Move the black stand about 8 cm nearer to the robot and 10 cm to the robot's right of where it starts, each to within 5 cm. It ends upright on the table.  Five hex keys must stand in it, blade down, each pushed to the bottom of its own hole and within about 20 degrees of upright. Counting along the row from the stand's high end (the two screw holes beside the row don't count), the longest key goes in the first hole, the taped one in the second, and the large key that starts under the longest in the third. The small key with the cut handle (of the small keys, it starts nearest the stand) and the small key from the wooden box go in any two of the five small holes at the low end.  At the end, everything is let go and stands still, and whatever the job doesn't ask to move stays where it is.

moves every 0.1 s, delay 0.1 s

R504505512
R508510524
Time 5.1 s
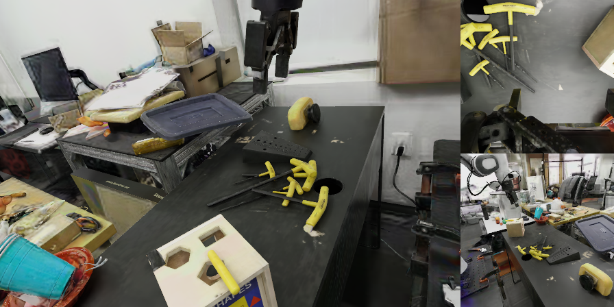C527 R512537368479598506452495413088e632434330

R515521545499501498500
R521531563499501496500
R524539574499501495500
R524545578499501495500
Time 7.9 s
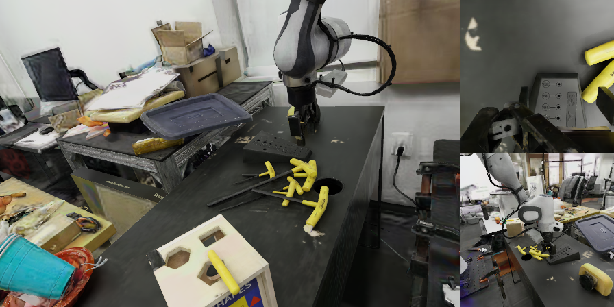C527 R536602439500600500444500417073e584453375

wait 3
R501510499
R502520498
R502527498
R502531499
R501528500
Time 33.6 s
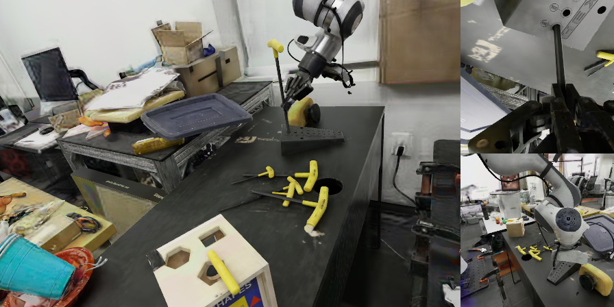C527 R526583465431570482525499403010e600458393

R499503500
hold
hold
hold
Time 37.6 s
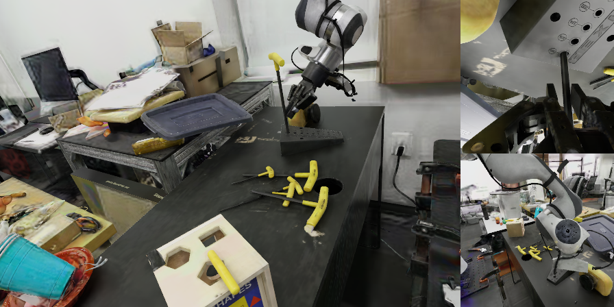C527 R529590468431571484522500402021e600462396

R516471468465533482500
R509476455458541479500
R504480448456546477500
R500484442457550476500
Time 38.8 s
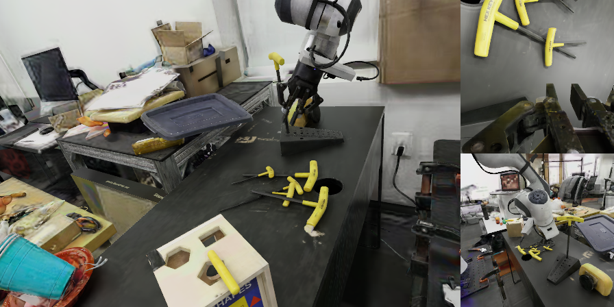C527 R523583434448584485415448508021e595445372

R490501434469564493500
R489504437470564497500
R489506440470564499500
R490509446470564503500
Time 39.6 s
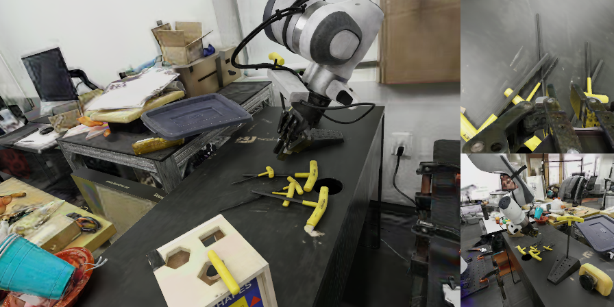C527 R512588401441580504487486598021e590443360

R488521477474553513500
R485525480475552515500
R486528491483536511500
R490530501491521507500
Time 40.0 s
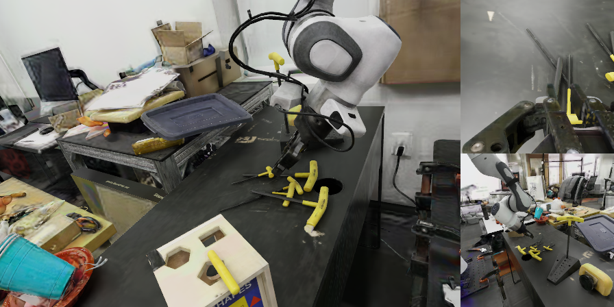C527 R508594393437576515536512592021e586445360

R494522508496511503500e478513502
R496513510499506502500e485508499
R496504507499504502500
R496498504499503502500
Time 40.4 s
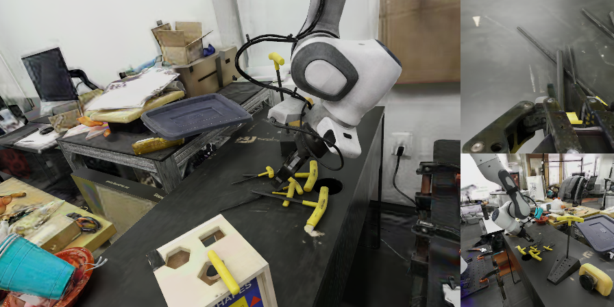C527 R507601393437575518546517587021e580449362

R497496503499503502500
R499496503499503502500
R499497502499503502500
R500497501
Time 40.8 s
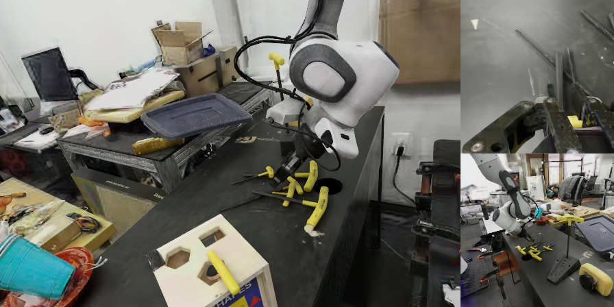C527 R506601394436575519547518586021e579449362

R500498500
R501498499
R501498499
R502498499
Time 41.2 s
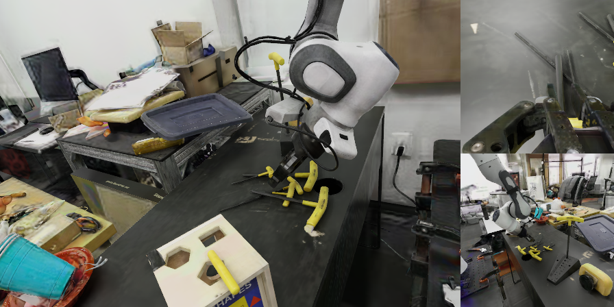C527 R506601394436574519548519586021e579449362

R502498499
R502498499
R502498499
R501498499
R501498500
hold
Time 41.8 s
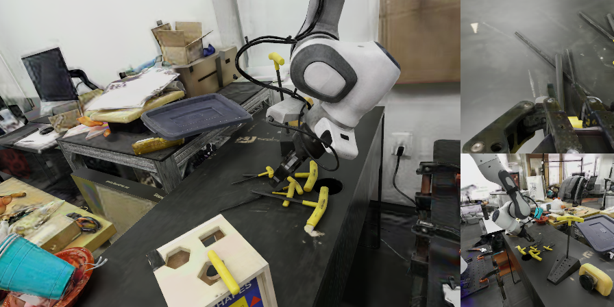C527 R506600394436574519548519585021e579449361

hold
hold
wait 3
R498511501499499501500
R496521502497499502500
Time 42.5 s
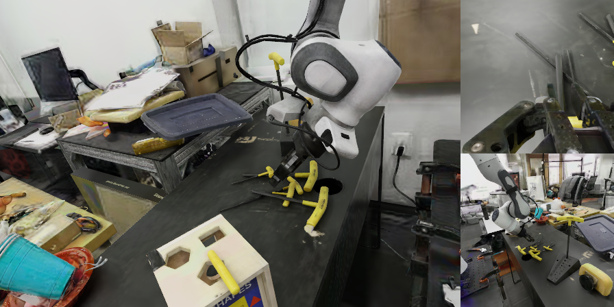C527 R506600394435574519548519586021e579449361

R495529503496499502500
R495536503495499501500
R493536503496499500500e473525511
R490532503497499499500e473524507
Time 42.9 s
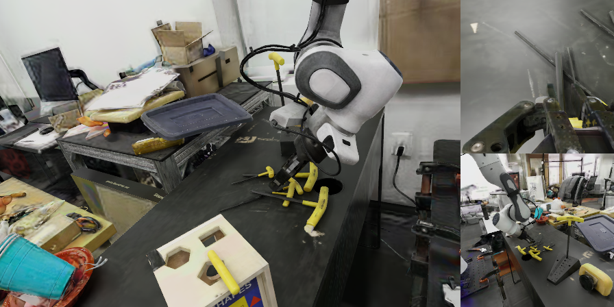C527 R506604394433572518547522585021e577451363

R490526502497499499500
R492522500498498499500
R493517499
R495514501
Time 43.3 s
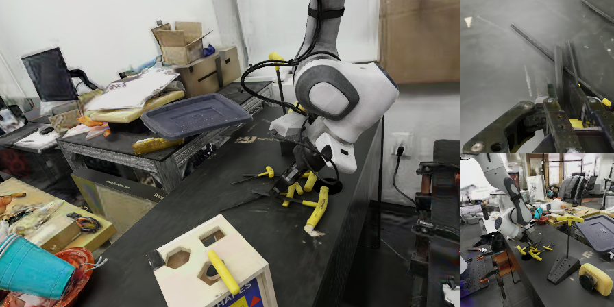C527 R505609394433572517547524585021e573455365

R496511501
R496510501
R495510501
R495510500
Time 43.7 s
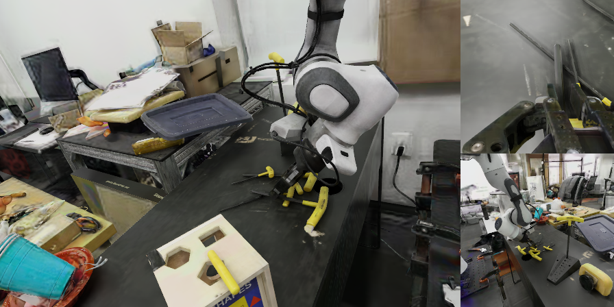C527 R505610394433572517547524585021e572455365

R496509500
R498508500
R499505500
R501503501
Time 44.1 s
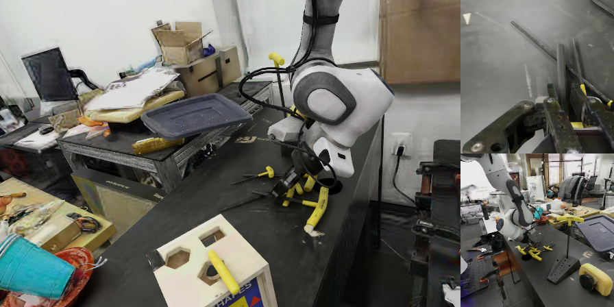C527 R503612394433572515546524586021e571457365

hold
R502498501
R502498500
R501498500
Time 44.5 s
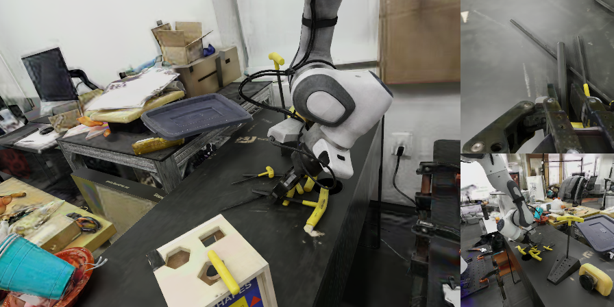C527 R503613395433573515546524586021e570458365

R501498500
R501498500
R501498500
R501498499
R501498499
R501498499500500499479
R501498499500500499479
R500498499500500500482
R499497499500500501491
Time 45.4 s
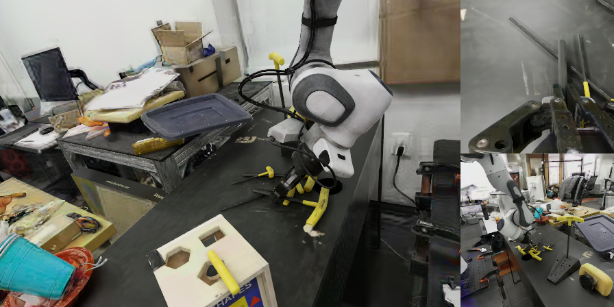C527 R504613395434574515546524585010e570458365

R498497499500500501491
R498497499500500501491
R498497499
R499498499
R499498499
hold
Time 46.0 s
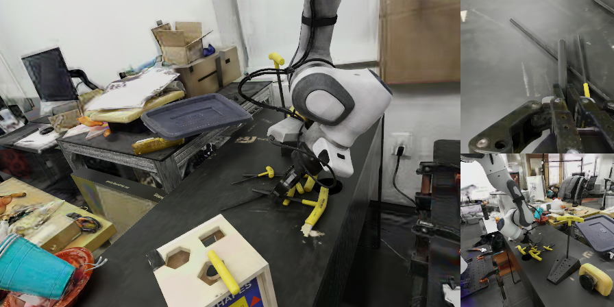C527 R504612395434573515546524585010e570457365

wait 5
R501489500
R501477500501499500491
R504468505507486502491
R508463510514474504491
R516463518523461507491
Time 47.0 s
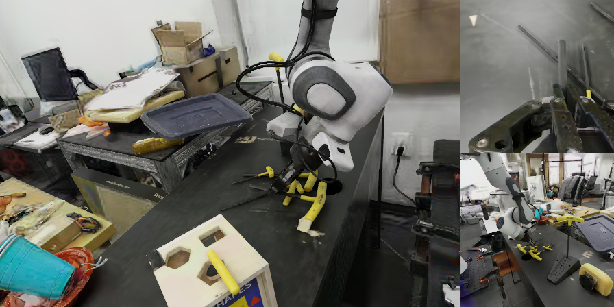C527 R503608394432572512540522589010e573454364

R521465526530452510491
R527468531536449513491
R530470533539448515491
R532472535543450517491
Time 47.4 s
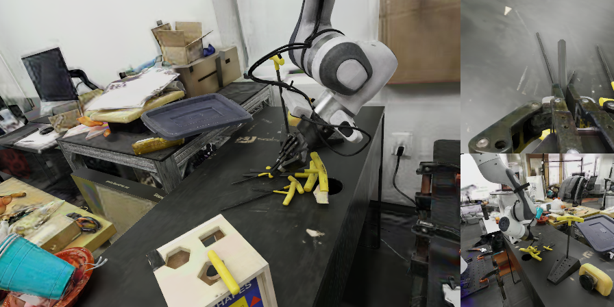C527 R508598401424565497493496600010e582449366

R532473537546451518491
R533475540549454519491
R534477543552456519491
R533480548554459518491
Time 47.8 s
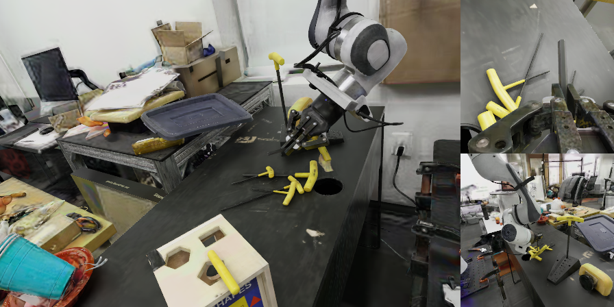C527 R518590412418555484453451573010e588448371

R532482552557460518491
R531486554559463516491
R530490555561464514491
R529495555562466511491
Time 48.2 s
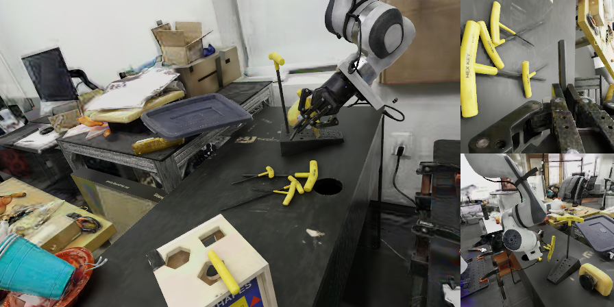C527 R528583426416551482446417514010e593448375

R527499555563467508491
R524503554564469504491
R521506553565470501491
R518510552566471495491
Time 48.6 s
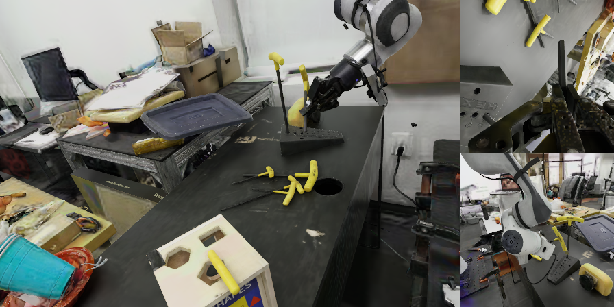C527 R536580440416554489459425448010e596448377

R514513552566473492491
R506516550560477490491
R500518546553480489491
R493523540537486491491
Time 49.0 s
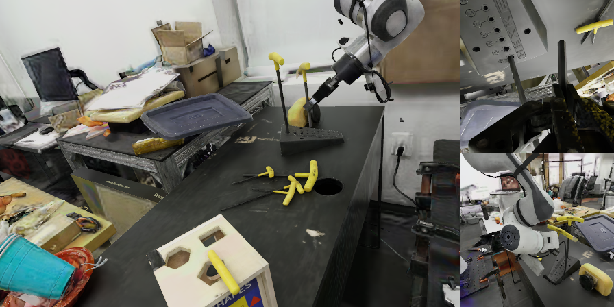C527 R540581452420560504475474407010e596448377

R488527535522491493491
R490525528512495495491
R494521523508497496491
R497516518506498497491
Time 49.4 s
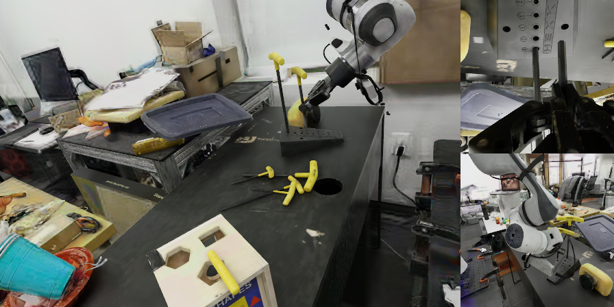C527 R538585458422562510483495402010e592451379

R499512515505499498491
R499509514505499498491
R499508513505499499491
R499508511504499499491
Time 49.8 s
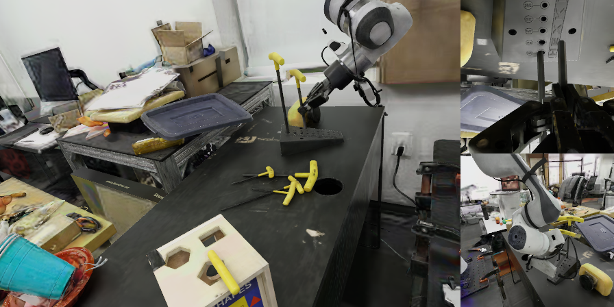C527 R537587460423562511483497401010e590452380

R500507508
R501505505
R501502502
hold
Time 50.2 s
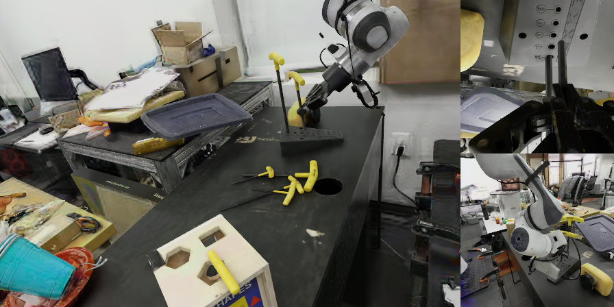C527 R537589462423563512484500401010e589454382

R501497500
R501497499
R501497499
R501497499
R501497499
R500497498
R500497498
R499497498
R499497498
R500497498
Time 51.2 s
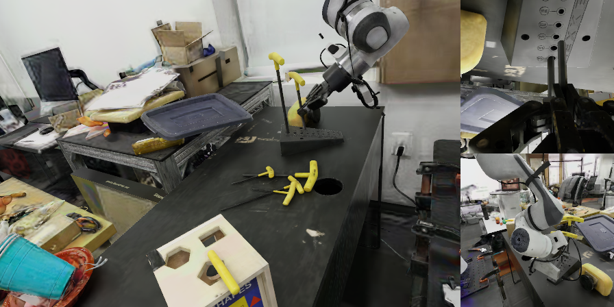C527 R537589462423563512484500401010e589455382

R500498498
R500499497
R501500497
R501500497
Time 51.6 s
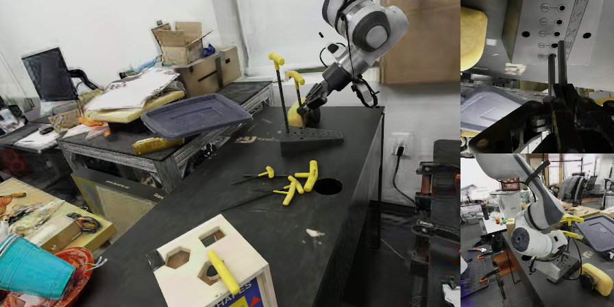C527 R537588463423563513484500401010e589454382

R500500498
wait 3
R498501502500500501491
R496502505500500502491
R493503508500500504491
R492503510501500505491
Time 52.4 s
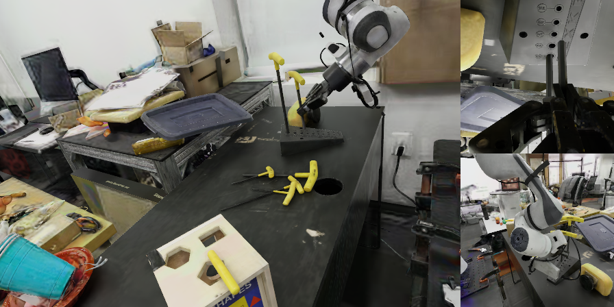C527 R537588462423562512484500401010e589454382

R491504511501500505491
R492507511501500504491
R492509510
R493510509
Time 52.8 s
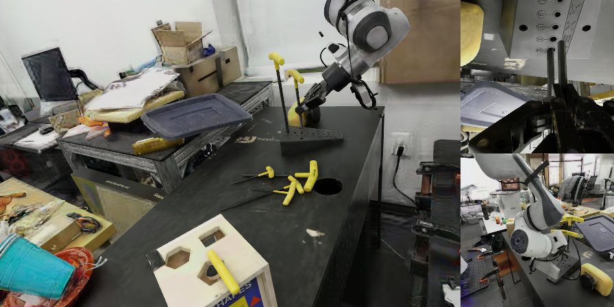C527 R535587463421560513483499401010e589454382

R493510509
R493510509
R493510508
R493510508
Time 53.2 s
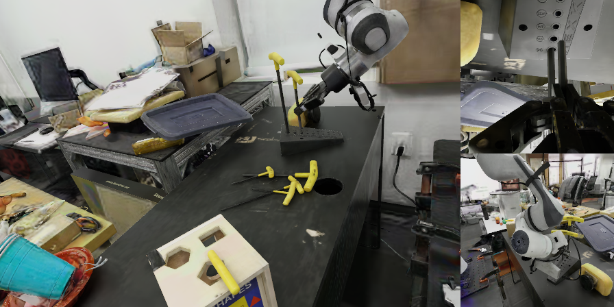C527 R534588463421559513483499401010e589455383

R493510508
R493510508
R494509508
R494509508
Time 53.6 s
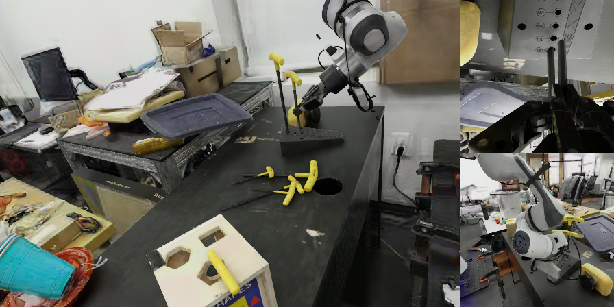C527 R534588463420559513483499401010e588455383

R495509508
R496509508
R496509508
R496509508
R497508507
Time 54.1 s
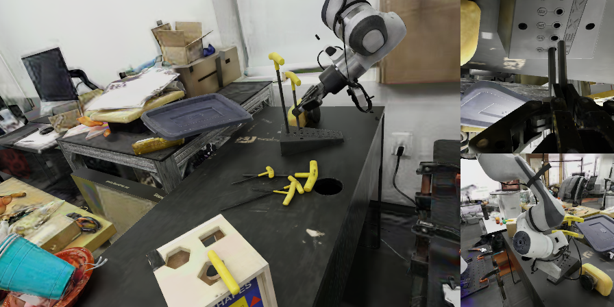C527 R533589463420559513483499401010e588456384

R498506505
R499503503
R501500502
R501498501
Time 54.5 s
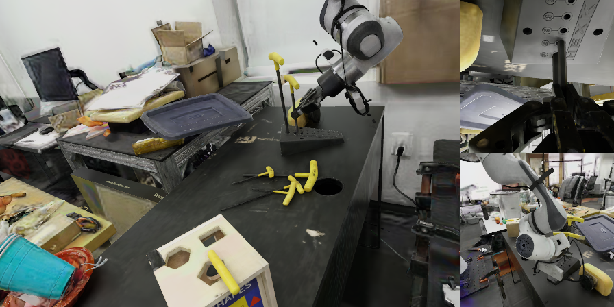C527 R532591465420559513484499401010e586458385

R502497500
R501497499
R501497499
R501498498
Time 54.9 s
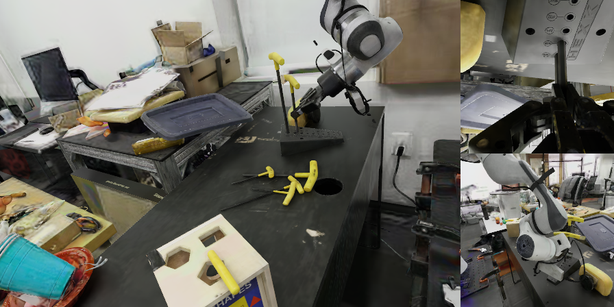C527 R532591465420558513484500401010e586458385

R500498498
R500498498
R500498498
R500498498
R500498498
R500498498
R500498498
R500499497
R501499497
R501500497
R500500498
